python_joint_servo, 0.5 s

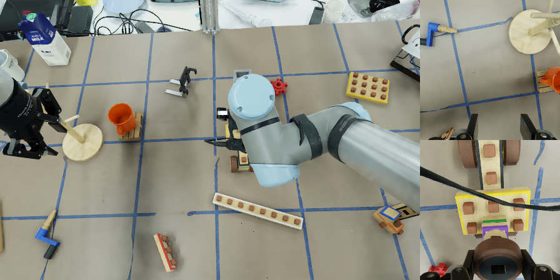R joints 109 -75 112 -150 -99 201, 547 -84 138, 38 -3 -93, 7 100 0, 51. L joints -78 -77 -106 -86 90 -68, 417 322 309, 0 0 -100, 99 -17 0, 49. Camera 177 -20 802, 42 4 -91, -2 -100 -5
right.servo_j([1.906, -1.302, 1.961, -2.614, -1.733, 3.507])
right.gripper.move(0.051)
left.servo_j([-1.365, -1.347, -1.848, -1.504, 1.564, -1.192])
left.gripper.move(0.049)

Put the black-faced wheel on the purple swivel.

right.servo_j([1.877, -1.306, 1.996, -2.668, -1.668, 3.389])
right.gripper.move(0.011)
